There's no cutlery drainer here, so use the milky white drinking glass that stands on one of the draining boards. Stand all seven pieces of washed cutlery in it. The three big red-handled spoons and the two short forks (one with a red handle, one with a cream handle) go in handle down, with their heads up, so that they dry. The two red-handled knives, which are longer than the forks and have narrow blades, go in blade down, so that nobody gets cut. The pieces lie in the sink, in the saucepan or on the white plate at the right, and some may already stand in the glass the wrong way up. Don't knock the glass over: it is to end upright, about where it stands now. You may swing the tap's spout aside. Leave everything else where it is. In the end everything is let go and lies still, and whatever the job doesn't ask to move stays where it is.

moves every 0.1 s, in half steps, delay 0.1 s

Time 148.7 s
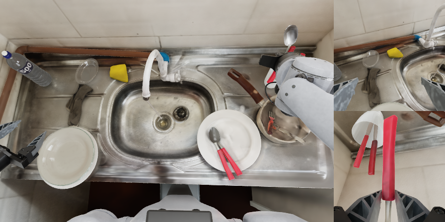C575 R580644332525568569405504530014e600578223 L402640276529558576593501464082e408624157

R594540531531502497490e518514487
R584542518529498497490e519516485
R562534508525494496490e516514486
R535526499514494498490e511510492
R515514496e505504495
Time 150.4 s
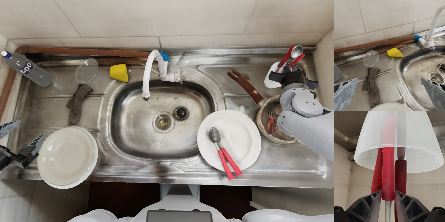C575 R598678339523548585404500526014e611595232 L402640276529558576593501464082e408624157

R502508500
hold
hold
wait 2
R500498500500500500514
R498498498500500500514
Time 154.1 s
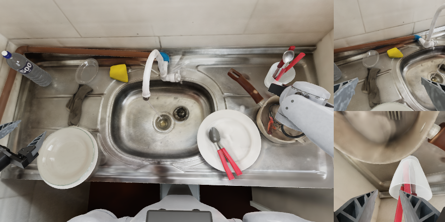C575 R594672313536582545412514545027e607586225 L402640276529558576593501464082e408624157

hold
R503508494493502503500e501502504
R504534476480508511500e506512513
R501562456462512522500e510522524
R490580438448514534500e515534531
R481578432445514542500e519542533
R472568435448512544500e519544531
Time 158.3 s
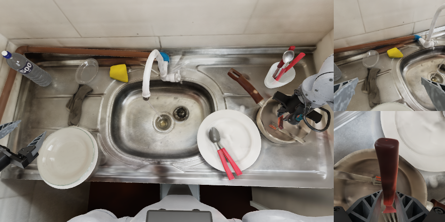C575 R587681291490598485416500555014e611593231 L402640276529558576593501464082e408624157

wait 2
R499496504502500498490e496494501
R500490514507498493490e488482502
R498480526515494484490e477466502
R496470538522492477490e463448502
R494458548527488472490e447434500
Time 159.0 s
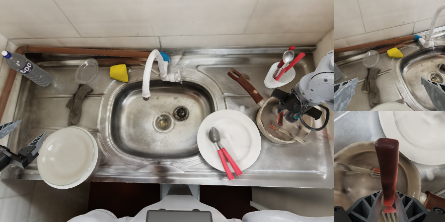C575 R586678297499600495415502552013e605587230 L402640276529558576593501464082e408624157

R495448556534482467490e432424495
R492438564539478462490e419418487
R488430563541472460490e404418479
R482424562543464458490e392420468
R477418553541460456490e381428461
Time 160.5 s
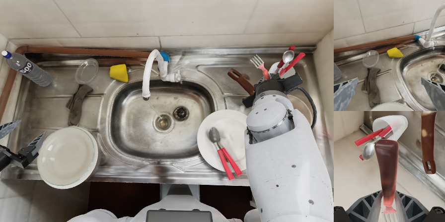C575 R565646314525564572429563469013e532560206 L402640276529558576593501464082e408624157

R505504481496492489490e470512487
R504502490e487506494
hold
hold
hold
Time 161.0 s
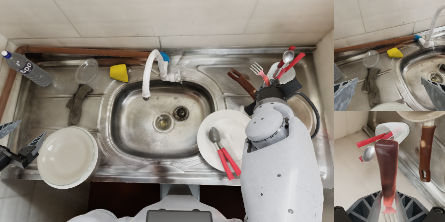C575 R566647311526564572433566466013e527562206 L402640276529558576593501464082e408624157

hold
R498506502498496502490e503498507
R491524505491488505490e508494526
R487550506483476507490e516490549
R482578499474468510490e523490573
R483600479466462513490e526494591
R485614453459456516490e530500602
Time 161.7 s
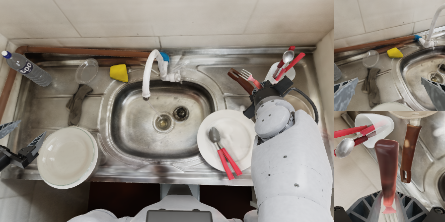C575 R561661311503577564442553439013e530561217 L402640276529558576593501464082e408624157

R492620426451456516490e532508606
R498616398447460516490e532518604
R504598385449464516490e529524596
R511576382453470515490e525526583
R514552401462478512490e522524564
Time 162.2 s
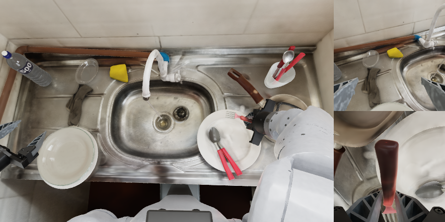C575 R559686285473594520468511406013e536564239 L402640276529558576593501464082e408624157

R510530437474486508490e514516541
R506512477489496502490e507508519
R503504496
hold
hold
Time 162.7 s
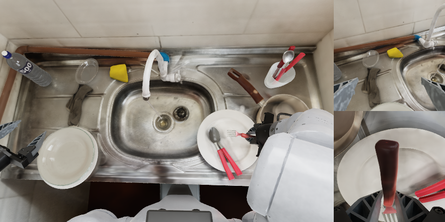C575 R560690278470595508473500404013e539568248 L402640276529558576593501464082e408624157

hold
R502518500e507510519
R502560502e515534559
R498592498e521556586
R496582487e518554576
R498542486e510530538
R499512494
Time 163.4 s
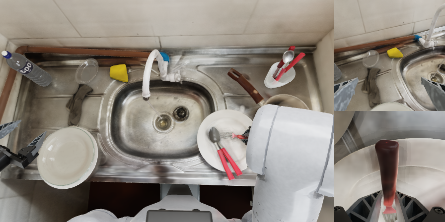C575 R560705277470595508473500404013e541575258 L402640276529558576593501464082e408624157

hold
hold
hold
R500500500500500500515
R500498500500500500515
R504486501500500500512e527480480
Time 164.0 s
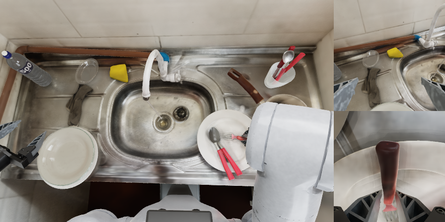C575 R560705277470595508473500404026e542575258 L402640276529558576593501464082e408624157

R508476499e533470469
R506470503
R506472499
R506484499
R504494499
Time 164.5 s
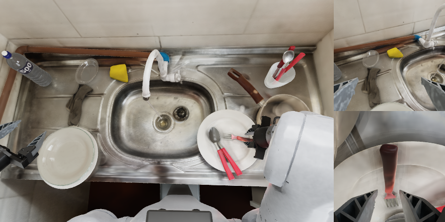C575 R562699277470595508473500404027e545571253 L402640276529558576593501464082e408624157

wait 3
R500498500e498498498
R495500503499496494500e493494491
R489498508496494487500e485490481
R480494511493492481500e476486474
R477490515494492477500e469484467
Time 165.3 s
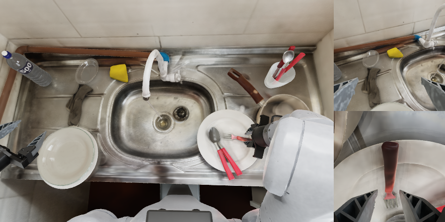C575 R561699278479598504475498403027e543569250 L402640276529558576593501464082e408624157

R472484512492492474500e466484462
R470480507493492470500e464484458
R471474503493494470500e465486456
R472472496492496472500e465488456
R475472494496498473500e468492458
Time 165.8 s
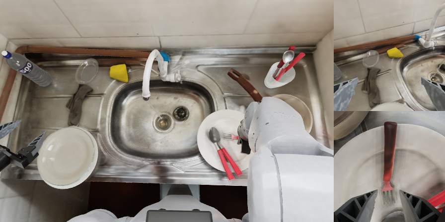C575 R555694278505600495478496403027e535565241 L402640276529558576593501464082e408624157

R477474490496500477500e471494463
R482480489497500483500e478496472
R488488496500498490500e487498482
R494494499e495498491
hold
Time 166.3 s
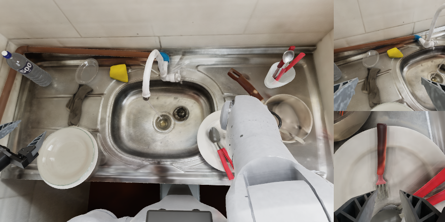C575 R552690276518598493478497403027e530564235 L402640276529558576593501464082e408624157

hold
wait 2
R502504500499502496500e499502506
R507512507498504488500e497510522
R510524514495504479500e495518544
R512532516494502473500e494528560
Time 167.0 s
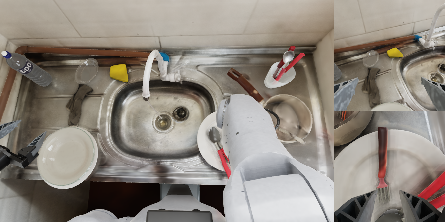C575 R554692277527596491475498403027e529567239 L402640276529558576593501464082e408624157

R510538514493502468500e495538570
R505540509491502466500e494546574
R495538503491500468500e493550570
R490534498492500472500e494548560
R490526496493500479500e495540546
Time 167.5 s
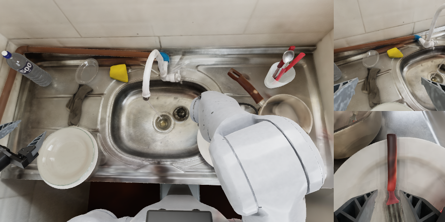C575 R556699280554583485472501404027e528575253 L402640276529558576593501464082e408624157

R493518495496498489500e498526528
R494510497e498512512
R498504500
hold
hold
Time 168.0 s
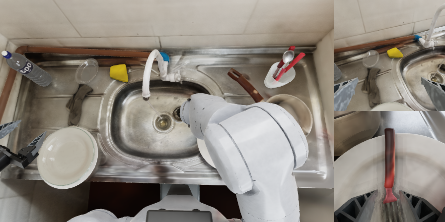C575 R555702279558580484473500404027e528580259 L402640276529558576593501464082e408624157

hold
R509510497e499506506
R526528492e499516516
R530532487e501518518
R518518489e500510510
R505506495
hold
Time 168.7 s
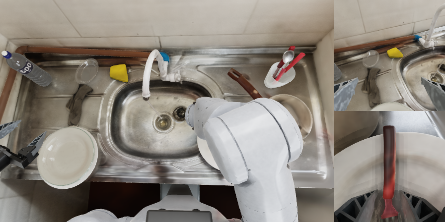C575 R559706278558580484473500404027e528582261 L402640276529558576593501464082e408624157

hold
hold
R500500498500500500473
R500500500500500500473
R500500500500500500487
R500498500500500500488
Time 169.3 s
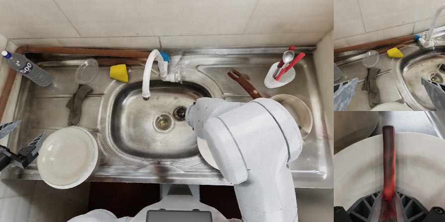C575 R559706278558580484473500404013e528582261 L402640276529558576593501464082e408624157

R500498500500500500488
R500500500500500500488
R496488501
R493478503
R493478503
R496488501e516490499
R498496502e516496503
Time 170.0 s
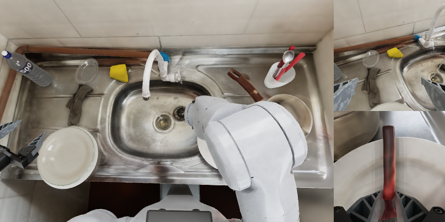C575 R558703278559579484473500404013e528580259 L402640276529558576593501464082e408624157

hold
hold
hold
R493490503e501494494
R482464509500498502490e500478476
R471430516e500460451
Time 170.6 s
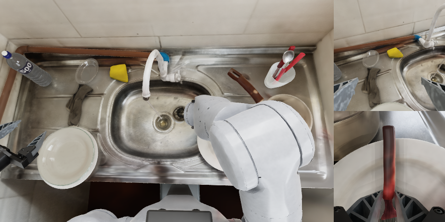C575 R557700278558580483473499404013e530577256 L402640276529558576593501464082e408624157

R467406519e498450435
R469398515e499452429
R474408510e498460435
R483438505504502499490e499476455
R493474505e499490482
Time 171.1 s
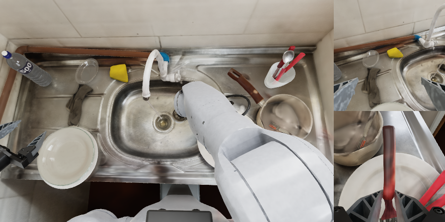C575 R550679280558580483473499404013e530569244 L402640276529558576593501464082e408624157

R498494502
hold
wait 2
R499500504501500504490e504498499
R501500518506502513490e521492495
R504500537514504525490e542484493
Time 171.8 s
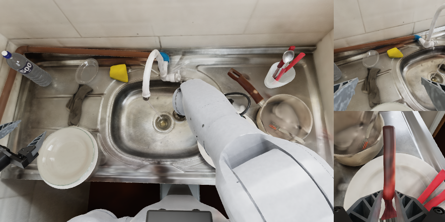C575 R550678282555582485473500404013e533567241 L402640276529558576593501464082e408624157

R503500555523506536490e563478488
R503496571531510547490e582476483
R502488585540516555490e599476475
R506476600549522561490e610482469
R513462609556528566490e619490464
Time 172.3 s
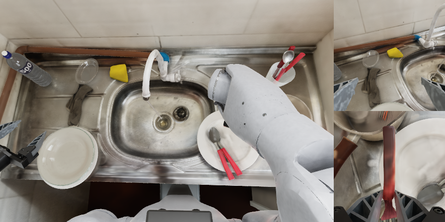C575 R549676303515598512461517409013e552563237 L402640276529558576593501464082e408624157

R526446616562536567490e626500459
R545434613565544565490e627512455
R567428602563552563490e623524455
R592430586557558560490e614534456
R609440564552560555490e606542458
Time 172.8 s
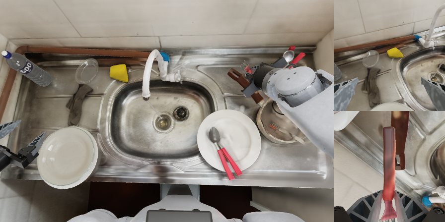C575 R563659332482571568418526450013e580566227 L402640276529558576593501464082e408624157

R617458541543560549490e593548462
R612478520533554544490e578548468
R598492508525546534490e563544476
R575504498514536527490e545534483
R543506497507522517490e526522490
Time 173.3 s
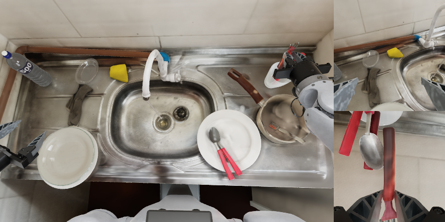C575 R589652338499544590400503497013e598575220 L402640276529558576593501464082e408624157

R517504497503510507490e511510496
R504504499
R500502498
hold
hold
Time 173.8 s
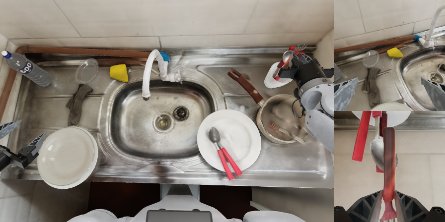C575 R591653338501543590400500501013e600577220 L402640276529558576593501464082e408624157

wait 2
R501512496500500498508
R499524494
R495534491499500496500
R495532491
R495532493
R498532498
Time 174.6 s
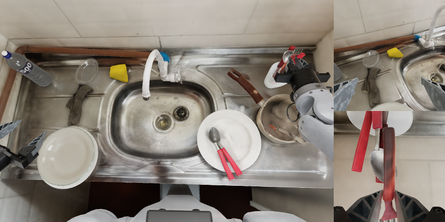C575 R590659336502542591400503501013e601578222 L402640276529558576593501464082e408624157

R498534498
R498532500
R498528500
R500530500
R500528500
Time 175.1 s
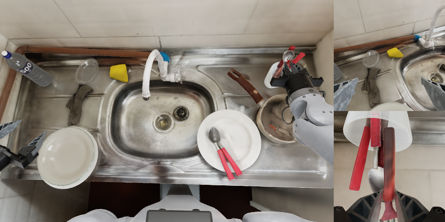C575 R591666336503542591400503501013e603581227 L402640276529558576593501464082e408624157

R498528500
R498524500
R498522500
R500520502
R500514502
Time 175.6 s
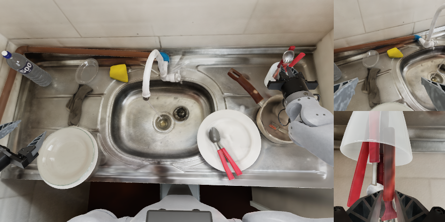C575 R590672336503542590400503502013e604584231 L402640276529558576593501464082e408624157

R500514502
R497512504
R497514504
R499512504
R500512502
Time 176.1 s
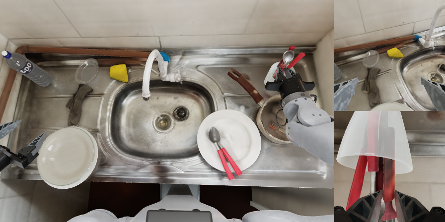C575 R590675337502543590400503502013e605586233 L402640276529558576593501464082e408624157

R500510502
R500508502
R499508504
R499508504
R497508504
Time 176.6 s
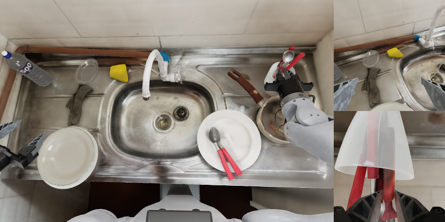C575 R591677337503543590400503502013e605587235 L402640276529558576593501464082e408624157

R499508504
R499508506
R499508506
R497508504
R499508504
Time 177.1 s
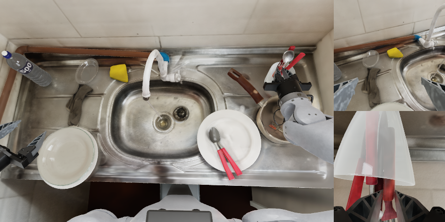C575 R591679338503543590400503502013e605589236 L402640276529558576593501464082e408624157

R500506502
R500502502
hold
hold
hold
R498498500500498498515
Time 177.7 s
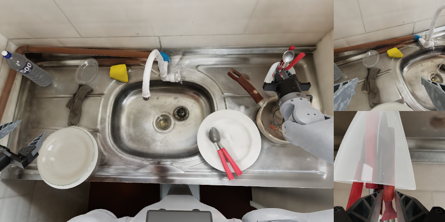C575 R591680338503543590400503502013e606589237 L402640276529558576593501464082e408624157

R498498498500498498515
R500492488500500500509
R499486480
R498482477
R497482479
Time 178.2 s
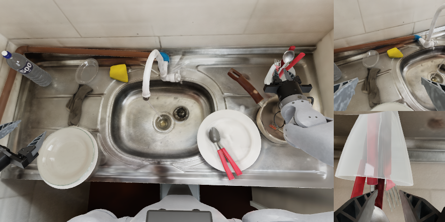C575 R590678335502543590400503501027e605587234 L402640276529558576593501464082e408624157

R498478486
R500474488
R500470490
R499474492
R501484496
